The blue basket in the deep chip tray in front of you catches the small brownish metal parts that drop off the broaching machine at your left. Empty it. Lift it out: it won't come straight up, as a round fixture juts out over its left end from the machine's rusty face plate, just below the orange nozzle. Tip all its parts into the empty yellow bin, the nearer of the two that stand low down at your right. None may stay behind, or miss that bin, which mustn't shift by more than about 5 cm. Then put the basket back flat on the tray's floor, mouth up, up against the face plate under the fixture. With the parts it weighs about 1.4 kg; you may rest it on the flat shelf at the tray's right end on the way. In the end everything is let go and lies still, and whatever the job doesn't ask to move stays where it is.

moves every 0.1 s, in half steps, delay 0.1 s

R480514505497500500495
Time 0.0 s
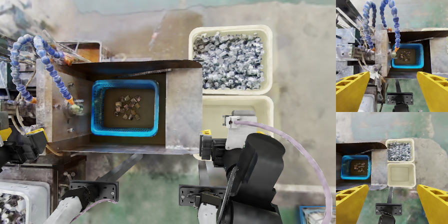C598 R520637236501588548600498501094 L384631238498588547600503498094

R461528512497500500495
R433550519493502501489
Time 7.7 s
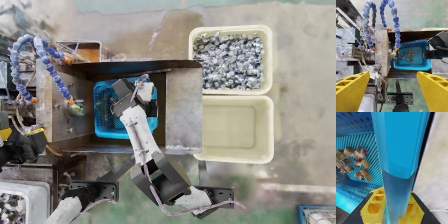C598 R454716251510600500599490504005 L384631238498588547600503498094

R496498498
hold
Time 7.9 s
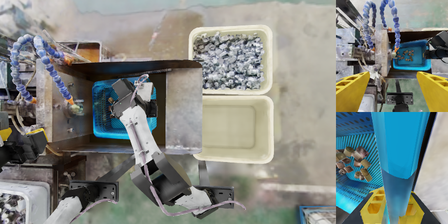C598 R454716251508600500600492503005 L384631238498588547600503498094

hold
R502504496
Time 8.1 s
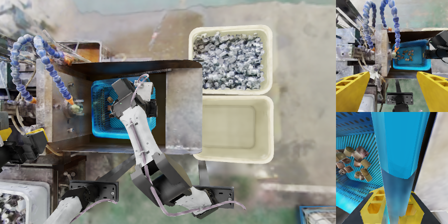C598 R453715251507600500600493503005 L384631238498588547600503498094

R502504496
R503504497
R502504496
R502504496
R502504496
R502504496
R506484497499498496495
R509464497
R518430499499498493495
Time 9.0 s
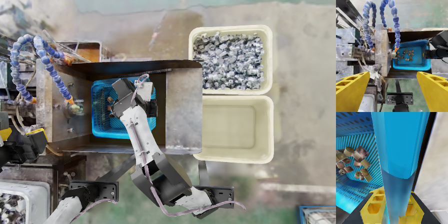C598 R454715250508600499600492503005 L384631238498588547600503498094

R522402509504498493495
R530384524511498495495
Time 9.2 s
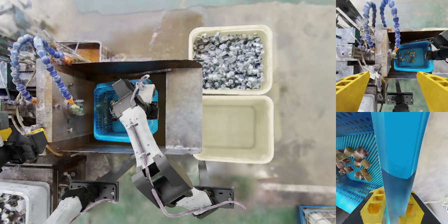C598 R457711247511599494599489503005 L384631238498588547600503498094

R540380534514498495495
R560388534514498495495
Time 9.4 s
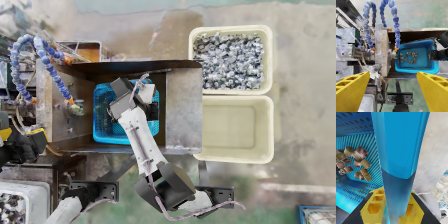C598 R459702247512599494599488502005 L384631238498588547600503498094

R577404526510496493495
R599422517507494490495
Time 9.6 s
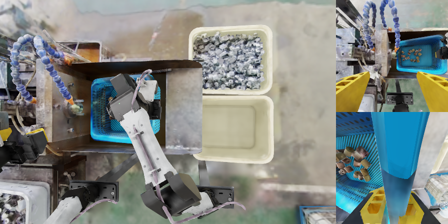C598 R463693249510599497599490500005 L384631238498588547600503498094

R609432510503492489495
R621438507502490490495
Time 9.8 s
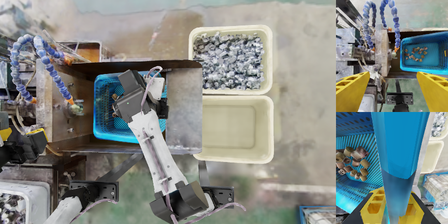C598 R470686250511599499599489498005 L384631238498588547600503498094

R629440503500490492495
R635444497499488493495
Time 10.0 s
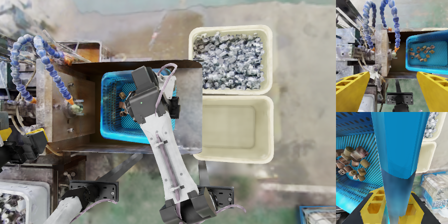C598 R481680251512599500599488498005 L384631238498588547600503498094

R636452490497488494495
R638462483495486494495
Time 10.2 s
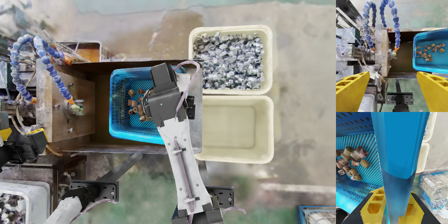C598 R492674251512599502599488497005 L384631238498588547600503498094

R638472480490484495495
R638482480487482495495
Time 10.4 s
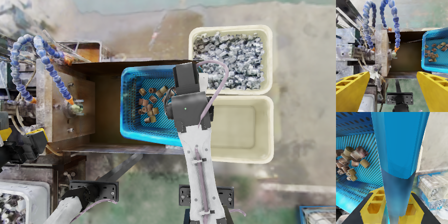C598 R505669250513599504599487496005 L384631238498588547600503498094

R636486484487482495495
R636486496489480494495
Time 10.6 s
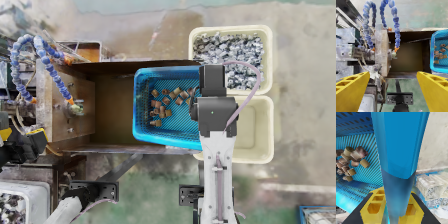C598 R517666249514599503599486497005 L384631238498588547600503498094

R636486504489480494495
R635494518487478493495
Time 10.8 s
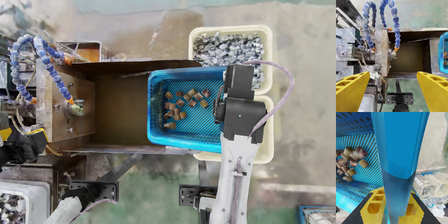C598 R530663248518598505598482499005 L384631238498588547600503498094

R634512528482478492495
R632542541475474491495
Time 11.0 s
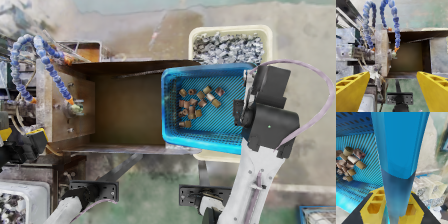C598 R542655250522597511598478500005 L384631238498588547600503498094

R634562547469470488495
R624570548470464479495
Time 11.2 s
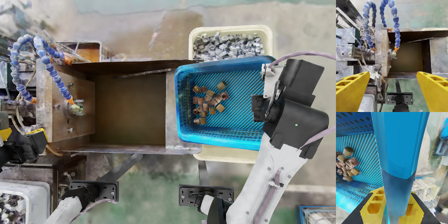C598 R556654255526596514596473506005 L384631238498588547600503498094

R616570545473458474495
R589574537475454471495
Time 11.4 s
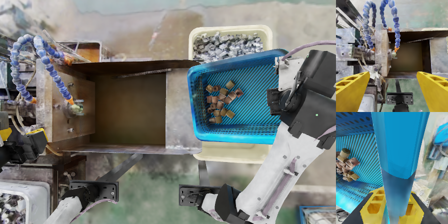C598 R563654258531594516594467512005 L384631238498588547600503498094

R568580529475452471495
R545596513474454472495
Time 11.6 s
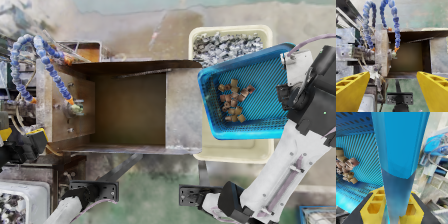C598 R571654265537590524588458522006 L384631238498588547600503498094

R524598488473456471495
R508584468476456468495
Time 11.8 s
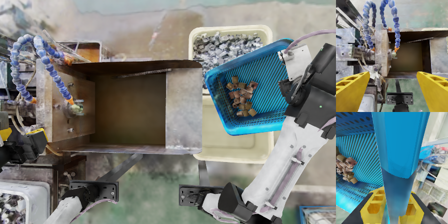C598 R575660270540586530581451532006 L384631238498588547600503498094

R501566460481456465495
R498558460490458463495
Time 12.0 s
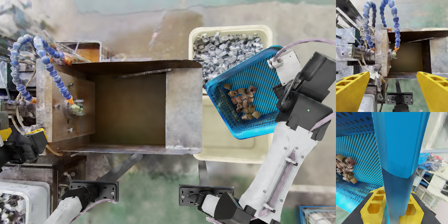C598 R573666270541584537573446542006 L384631238498588547600503498094

R498562460493462463495
R496570457495466463495
